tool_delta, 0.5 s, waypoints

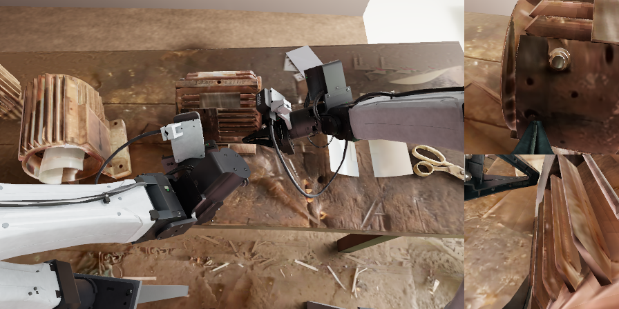R 11 480 290, -94 35 -2, -2 1 100, 15. L -108 454 273, -18 36 91, 98 -1 20, 0. Camera 554, -5 89 46, 100 5 0

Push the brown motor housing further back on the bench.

R527557502491502489485 L514492537503499500500
